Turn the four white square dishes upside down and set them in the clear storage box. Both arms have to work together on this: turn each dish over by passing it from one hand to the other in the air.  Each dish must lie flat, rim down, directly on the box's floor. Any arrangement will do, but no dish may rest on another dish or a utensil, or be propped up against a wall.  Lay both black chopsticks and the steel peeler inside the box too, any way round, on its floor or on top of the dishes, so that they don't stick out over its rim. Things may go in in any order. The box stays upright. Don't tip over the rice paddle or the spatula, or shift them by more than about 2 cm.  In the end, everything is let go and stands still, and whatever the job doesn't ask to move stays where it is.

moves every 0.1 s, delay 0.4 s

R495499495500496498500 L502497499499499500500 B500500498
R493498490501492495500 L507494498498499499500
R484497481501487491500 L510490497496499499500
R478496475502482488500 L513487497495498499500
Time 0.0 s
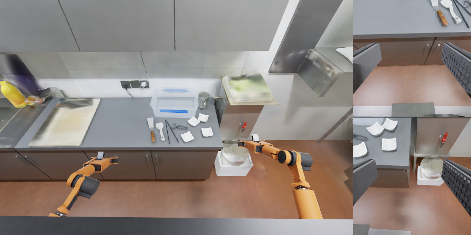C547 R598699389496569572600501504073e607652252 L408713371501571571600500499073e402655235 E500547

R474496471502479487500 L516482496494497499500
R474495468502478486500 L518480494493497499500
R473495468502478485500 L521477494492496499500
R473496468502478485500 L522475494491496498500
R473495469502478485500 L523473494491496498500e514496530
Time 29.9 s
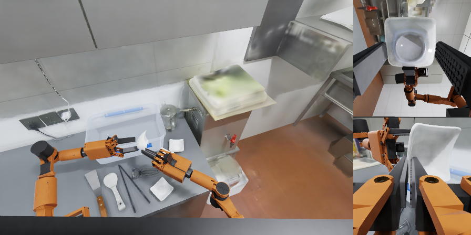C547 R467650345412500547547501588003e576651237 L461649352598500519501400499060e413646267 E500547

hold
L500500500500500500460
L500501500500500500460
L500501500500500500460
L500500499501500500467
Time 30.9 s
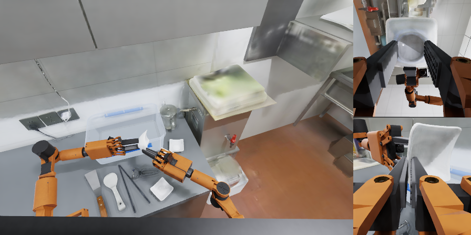C547 R467650345412500548548501588003e576651237 L461649353598501520501400499034e412647267 E500547

hold
R500501500500500500524
R500500500500500500524
R500500500500500500520
R500501500500500500505
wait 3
R509500496
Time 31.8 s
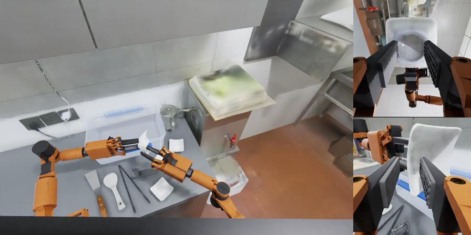C547 R467650345412500548548501588025e577652236 L461649353598501520501400499034e412647267 E500547

R518500491
R528504484501499498500 L495501504499499505490
R534506480502498496500 L489503509498498510490
R525513483505497490500 L481505515498497517490e479498506
R513517488507495486500 L474507520497496523490e474496512
R509520488510493481500 L469508523497496526490
R510523486512492477500 L467508525497496527490
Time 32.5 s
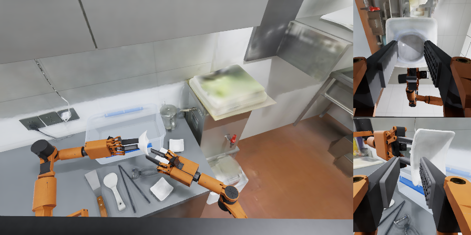C547 R477650339411501546546498589025e585652234 L460649354598507521507400500034e410646268 E500547

R511525486513491476500 L466507525497495528490
R511525486513491476500 L467507525497495528490
R511525486512491476500 L467507525497496528490
R511525487512491476500 L466506525497496528490
R511524487512491477500 L466506525497496528490
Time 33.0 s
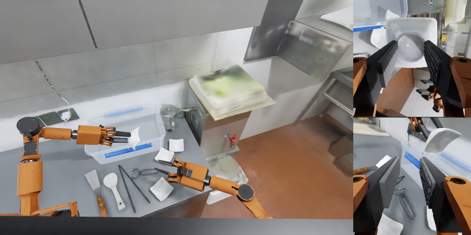C547 R483661331411526537528468591025e598653237 L444654366581552526552415510034e399641278 E500547

R511524486512491477500 L466506525497496528490
R511524486512491476500 L465505525497496528490
R510524487513492476500 L466505525496495528490
R510523487513492477500 L468507525496495525490
R510523486512491477500 L470509524496497523490
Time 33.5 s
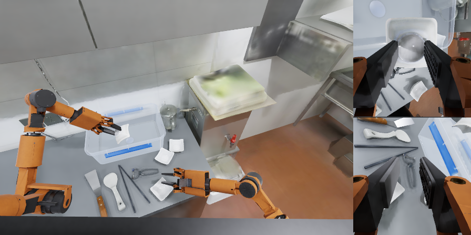C547 R488674323423556532493444583025e604652245 L427658379542587526586453520034e392631294 E500547

R510522488511491478500 L472524527495498517490
R509520488510492479500 L475538531494498511490
R506515491508494484500 L480547529493499504490
R503510493506496490500 L485549529493500499490
R502505497503498495500 L490545520494499498490
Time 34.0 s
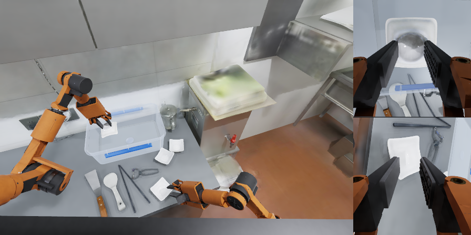C547 R495688316448577536455439565025e601652250 L410665392500598520596495528033e393617309 E500547

R500501499 L495538514497499499490
R500500500 L498531507
L501524503
L500518501
L501513500
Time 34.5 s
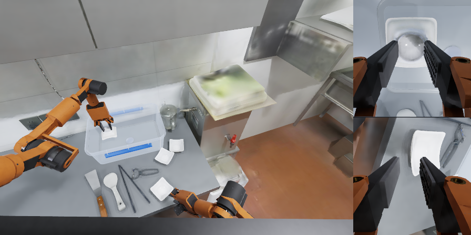C547 R497692313459582540441443557025e597652251 L402691404496600508595501530033e397604319 E500547

L501509501
L500507501
L500503501
hold
hold
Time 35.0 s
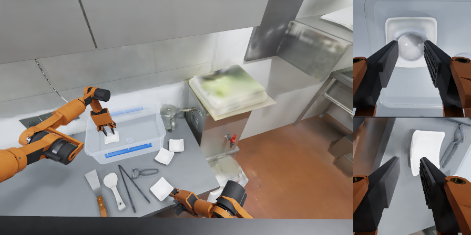C547 R497692313459582540441443557025e597652251 L402700404496600508595501530033e401600322 E500547

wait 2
R496508503 L500500500500500500529
R493515506 L500500500500500500529
R490519509 L500491500500500500527
R488522511499501500500 L500481500500500500509
R489519509 L501467499
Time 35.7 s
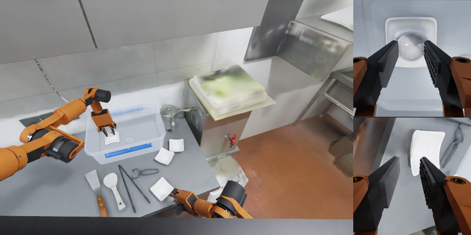C547 R496693314459582540441443557025e597652252 L402700405497600508595501530034e402599322 E500547

R491514506 L500457497
R494510505 L508457488501500500500
R495509504 L516461479502501500500
R496507503 L524471467503501501500
R497505502 L531475462504500502500
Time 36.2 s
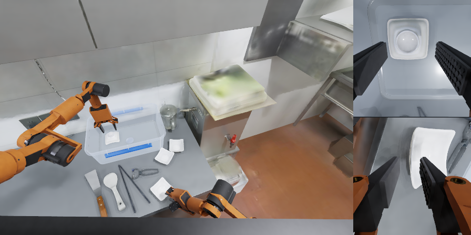C547 R491703318460582540441443558025e594652253 L404687405497600509596500529060e399604319 E500547

R498503501 L531479461504501501500
L530480464504501501500
L522485472
L516490481502501501500
L508495491
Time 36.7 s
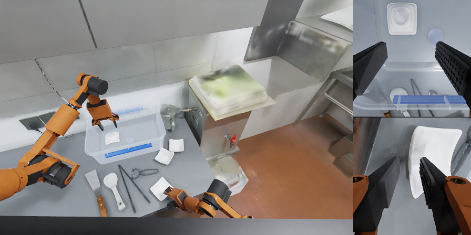C547 R490706320460582540441443558025e592652254 L416669389496599515596499529060e397617310 E500547

L501500497
hold
hold
R501500500500500500475
R501500500500500500475
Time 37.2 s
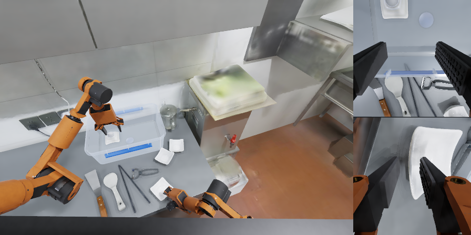C547 R489706320460582540441443558025e592652254 L423665380495598518596500528060e401624305 E500547

R500500500500500500485
hold
hold
hold
hold
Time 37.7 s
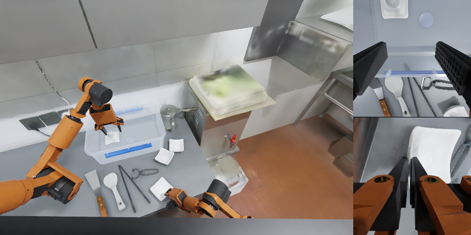C547 R489706320459582540441443557002e592652254 L423665380495598518596500528060e400624304 E500547

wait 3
R503490497 L502499497500500495500
R506480494 L505498494501501491500
R509465491 L508496489502502485500
R512454488499500501498 L511494486503503480500
R507458494497502507498 L512494483504503476500
R500466501495505511498 L514493482504503474500
R492475509492507516498 L514493481503503474500
R485479514489507521498 L514492482504503475500
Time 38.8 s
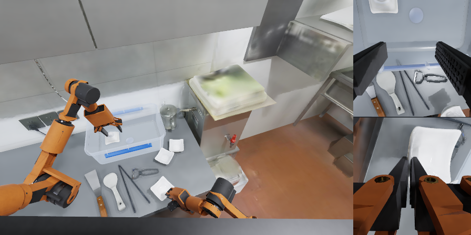C547 R492692315459582540441443557002e593652254 L426662376516596521594479525060e398629299 E500547

R484481518488509523499 L514492482504503474500
R483479518488510524499 L514492481504503474500
R483479517488509524499 L513491481503503474500
R483479518488509524498 L513491482503503474500
R483479519488509525498 L514491482504503474500
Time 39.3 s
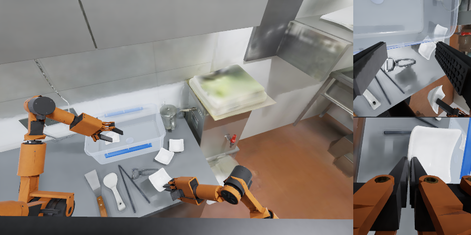C547 R487677321438571534469438573002e595652252 L434658367560576525575436516060e395638284 E500547

R483479518488509525498 L514491481504503474500
R483479518487510524498 L513490482503503474500
R483478518487510524498 L512490483503503474500
R483478518488509525498 L512492486503503479500
R483478519488509525498 L512494488502502483500
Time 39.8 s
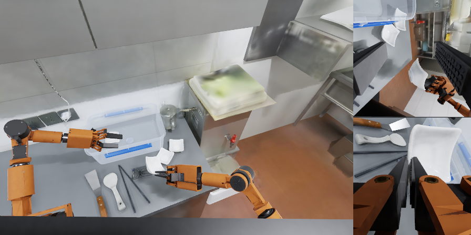C547 R479666331417545533509452587002e594652246 L441653357589538524537407506060e398644271 E500547

R483479518488509523498 L521495495501501489500
R484480516488508522498 L529498501501501493500
R488485512491506517498 L527499503501501497500
R491489509493505512498 L521499504
R495494504497503506498 L515500503
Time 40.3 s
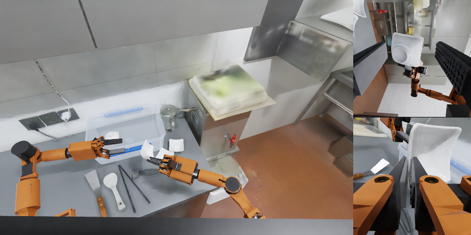C547 R470655341410514541539483590003e585652240 L449649350598503521503400501060e404647266 E500547

R499498501 L512500502
R500500500 L509500502
L507500502
Re505501504 L503500501
Re505501504 Le495502497
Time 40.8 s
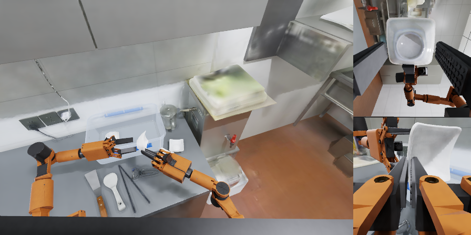C547 R467650345412501547547499588003e576651237 L459649352598500520500400500060e410647266 E500547

Le495501497
hold
hold
hold
L499500500501500500460
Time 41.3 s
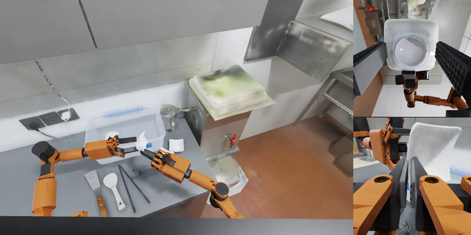C547 R466650344412501547547499588003e576651237 L461649352598501520501400500060e411647266 E500547

L498500499502500499460
L499500499501500499460
L500500499500500500467
L500500500500500500467
L500500500500500500467
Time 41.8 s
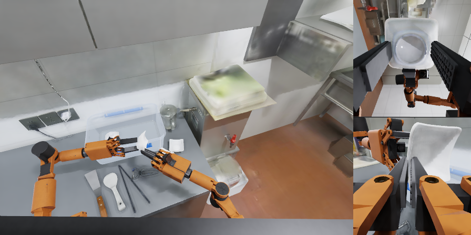C547 R466649345412501548548500588003e576651237 L461649352598500521500400499034e411647265 E500547

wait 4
R500500500500499500524
R500501500500500500524
R500500500500500500520
R500500500499500500505
hold
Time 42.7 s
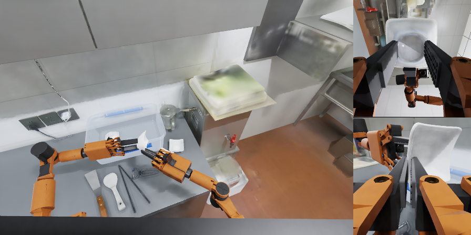C547 R466649345412501547547499588005e576651237 L460649352598500521500400499034e410647265 E500547

hold
hold
R509501495
R518501491
R527503487501499499500 L495502503499500505490
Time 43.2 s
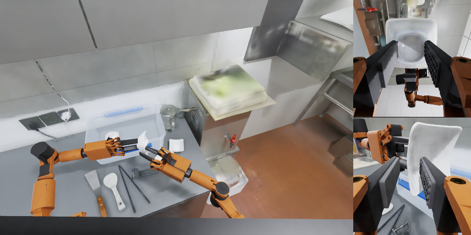C547 R466650345412501547547500588025e578652236 L460649352598500521500400499034e410647265 E500547

R533503485502498497500 L490504507499499510490
R525509493505496492500 L482506512498497517490
R515514502508494489500 L476507516497496522490
R512517509511492485500 L472507518498496526490e474494514
R511520511513491481500 L470508519497496528490e473492518
R512521513514490479500 L469508520497496528490
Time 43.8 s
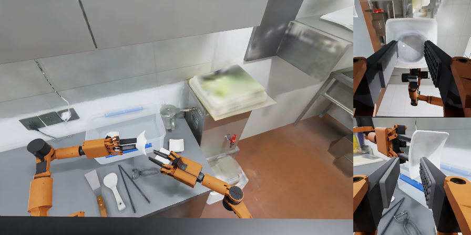C547 R479651339410504544544494590025e588653236 L457650354597514522514401502034e407646268 E500547

R512522512514489479500 L469507520497496527490
R512522513514489479500 L469507520497496528490
R512522514514490480500 L469507520497496528490
R512521514514490480500 L469506520497496528490
R513521513514490479500 L469506520497495528490
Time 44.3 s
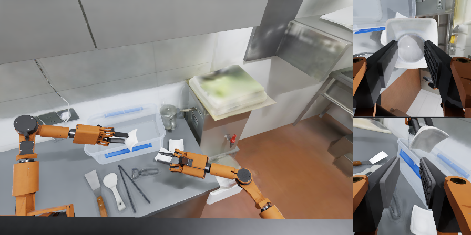C547 R484661344409526532520462590025e600651252 L441654365576559526559420511034e396641278 E500547

R513521513514489479500 L469506521497495528490
R512521513514489479500 L468506520496496527490
R512521513514490480500 L470506518496496525490
R512521513514490480500 L473506517497497524490
R512521513514489479500 L478521513495498518490
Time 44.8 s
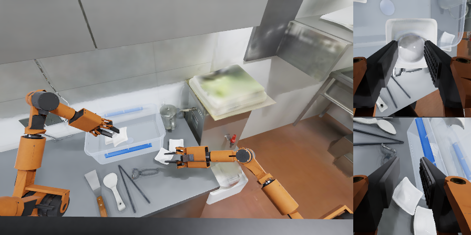C547 R490673350418553524483439577025e606645271 L425659375534591526589461522034e391632293 E500547

R512520514514489479500 L482535509494498512490
R511519513513491481500 L487549503492499505490
R510518512513491482500 L493558499491500500490
R508514509510493487500 L496553498494500498490
R505509506506495491500 L498545498496500499490
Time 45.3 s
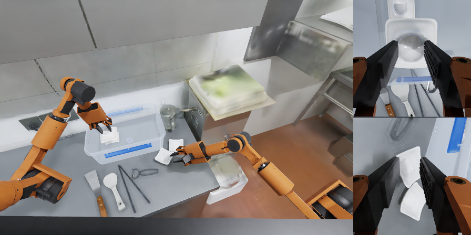C547 R498685357439574527445436553025e607639284 L411669382496598518596498529034e391623303 E500547

R503505503503498495500 L499535499
L500526500
L500518500
L500514499
L500510500
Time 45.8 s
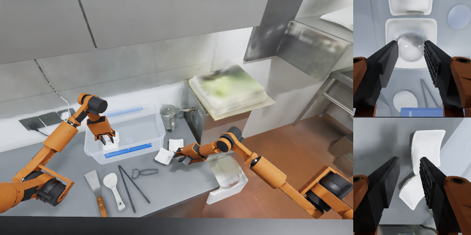C547 R501692361453582533427443537025e604636290 L409694382496600508596501529034e392625302 E500547

L500508500
L500504500
hold
hold
hold
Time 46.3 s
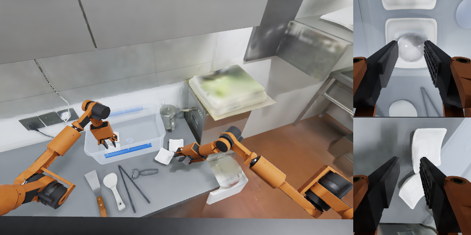C547 R501692361453582533426443537025e604635290 L409700382497600508596500529034e393626301 E500547

R494507502 L500501500500500500529
R489514505 L500500500500500500529
R484520506500499500500 L500491500500500500527
R482523507 L500483500500500500509
R485519506 L500469500
R489515505 L501458500
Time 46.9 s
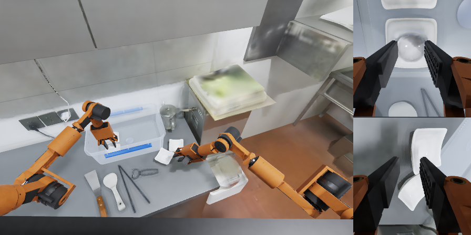C547 R499695362453582533427443537025e602636291 L409701382497600508596500529052e393626302 E500547

R492512504e486504495 L510451499503499500500
R494509503e488504494 L518449498505499501500
R495507501 L523457496505500501500
R496505502 L528463496506500501500
R498503501 L523474496505500501500
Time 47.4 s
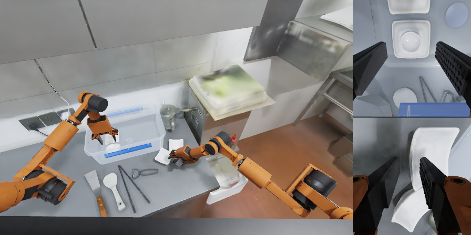C547 R493704365453582533426443536025e594636291 L411683382497599509596501529061e394624303 E500547

L517482497503500501500
L508491499
L502498500
hold
hold
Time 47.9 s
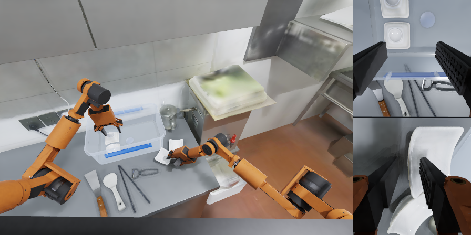C547 R491706366453582533426443536025e591637290 L422666380495598518595500530061e398623305 E500547

R500500500500499500475
R500500500500499500475
R500500500500500500485
hold
hold
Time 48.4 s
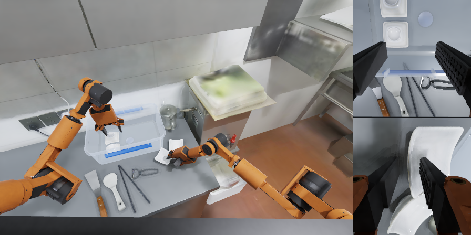C547 R491706366453582533426443536015e591637290 L423665380495598518596499530061e400623305 E500547

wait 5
R504492494 L503499497501501496500
R509484489 L505498495501502492500
R515472480 L507497491502502487500
R521464473 L509495488503502482500
R517462474498502503498 L511495484503503479500
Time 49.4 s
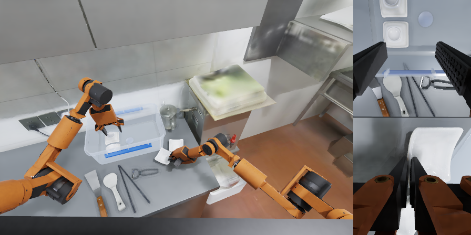C547 R491705365453582532426443535002e593637289 L424664380496598519596498529061e399625303 E500547

R512464477495504507498 L512493483503503477500
R500472485492507512498 L513493483503503476500
R491480492489509515498 L513493483504503476500
R484482495487511518499 L513493482504503476500
R481481496486512520498 L512493482503503476500
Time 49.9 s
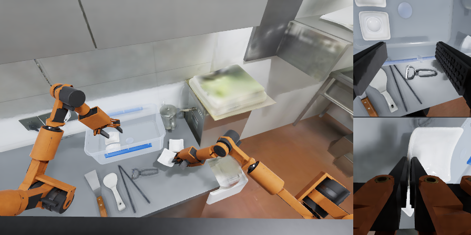C547 R498686352449580531430440539002e602639285 L429661373530593523591465523061e395632294 E500547

R480481495485512520499 L512492483503503476500
R480481495485512521499 L512492483503503476500
R480480495485512521498 L513492482504503476500
R481481495485512521498 L513492482504503476500
R480480496485512521498 L512492483503503476500
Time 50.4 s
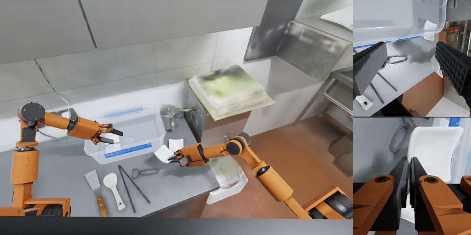C547 R492676350430567526462435566002e603643277 L436657364568568525567427514061e393640279 E500547

R480481496485513520498 L512491483503504475500
R480480496485513521498 L511492484503503477500
R481481495485512521498 L510492485502503479500
R481481495485512521498 L514494489502503483500
R480480495485512521498 L517495493502502486500
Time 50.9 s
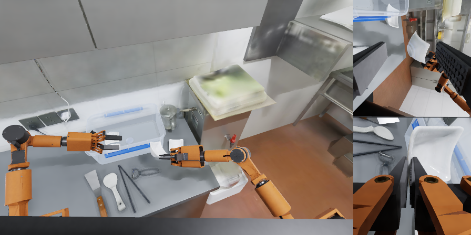C547 R481665348415543529503450586002e596649263 L442652355593530523530405504061e396645268 E500547

R482481496485512520498 L522496498501501492500
R483482496486511519498 L526498502500500497500
R486487497490508514498 L522500504
R490491498493506510498 L518501504
R496495499496503505498 L513500503
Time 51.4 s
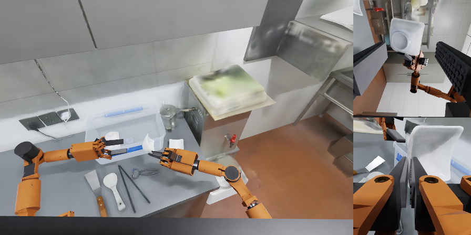C547 R471655346410518540537483591002e584652247 L450649350598502520502400500061e402647265 E500547

R499499499 L511500502
L508500501
L506500501
L503500501
hold
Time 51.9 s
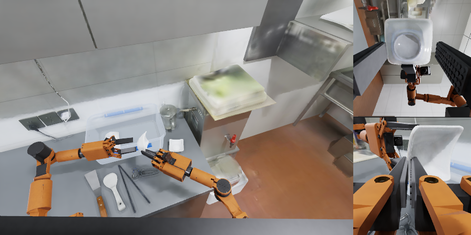C547 R467650344412509547547500588002e576651237 L459649352598500520501400499061e408647265 E500547

hold
hold
L502503500500500500460
L504506500500500500460
L502504500500500500460
L500501500500500500466
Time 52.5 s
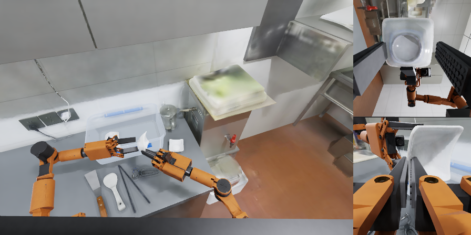C547 R467650345412509547547500588002e576651237 L461648352598500520501400499061e410647265 E500547

L500501500500500500466
L501500500501500500466
hold
hold
hold
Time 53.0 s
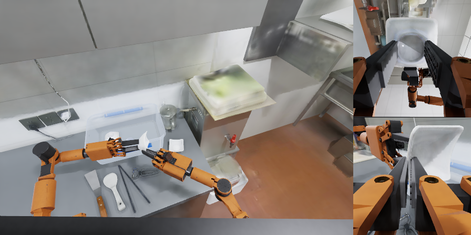C547 R467650345412509547547501588003e576651237 L462650352598501520501400499034e410647265 E500547

hold
R500500500500500500524
R500500500500500500524
R500500500500500500520
R500500500500500500505
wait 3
R510499495
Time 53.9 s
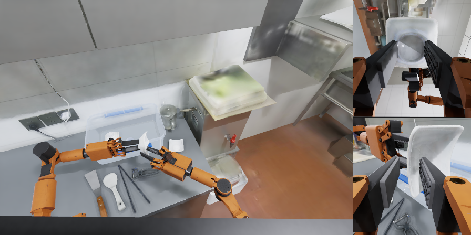C547 R467650345412509547547500588024e577651237 L462650352598501520501400499034e410647265 E500547

R520498490
R529502488501500497500 L497502504499499504490
R534505487501500495500 L494503508498498509490
R527514499502500488500 L489505515498497517490
R517521511503500482500 L485507520497496523490e482497511
R516525520505500476500 L483507522497496526490e480494517
R517530522505500472500 L482507523497496527490
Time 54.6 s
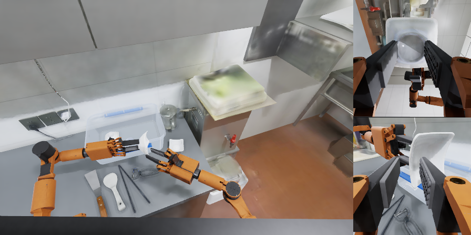C547 R477649340412511547547498588024e582652235 L461651353598507521507400501034e409647266 E500547

R518531525505500471500 L481506524497496528490
R518531525505499471500 L480506524497496528490
R518530524505499471500 L480506525497496528490
R518530524505499471500 L481506525497496528490
R517530524505499472500 L481505524497496527490
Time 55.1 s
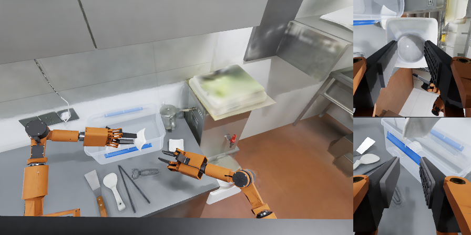C547 R488666349426546548540473587024e586652245 L452655365581552526551415510034e402643276 E500547

R517530525505500472500 L480505524497496527490
R517528523504500472500 L480504524497496528490
R516526522504499474500 L481504524497496528490
R511519517504499481500 L483505523497496525490
R507514512503500486500 L484505521497497523490
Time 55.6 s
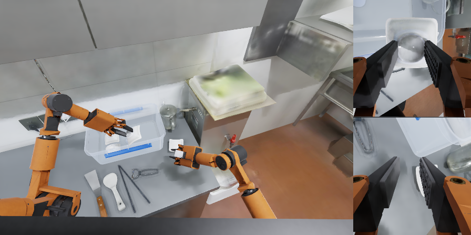C547 R497682362458574553518449585024e580648262 L442659377543587526585452520034e401633293 E500547

R503507506501500493500e499495513 L488520515495498517490
Re505497510 L492534511493498511490
L496549505492499504490
L498557502492500500490
L500553499494500499490
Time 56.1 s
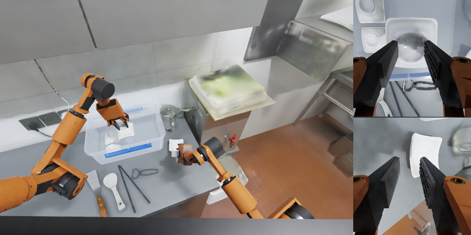C547 R502692369482581556500443582024e573644271 L434664388501598521596494528034e405621308 E500547

L501544499496500499490
L500533500
L500525500
Re505499506 L500518500
Re506499507 L500514500
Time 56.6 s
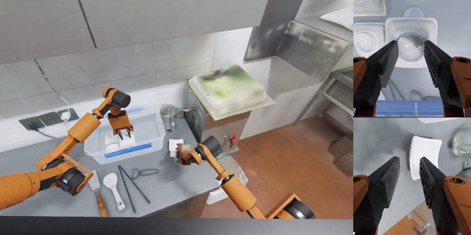C547 R502691369482581556499443582024e574643273 L432691389496600509596501529034e408619310 E500547

L500510500
L500508500
L500504500
hold
hold
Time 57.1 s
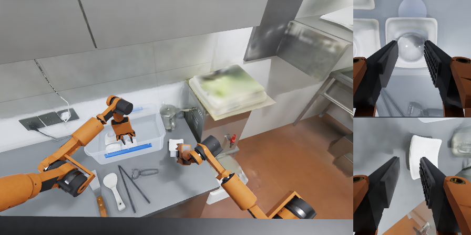C547 R502691369482581556500443582024e575643274 L432700389497600508596500529034e409619309 E500547

hold
hold
hold
R500508504 L500501500500500500529
R499515509 L500501500500500500529
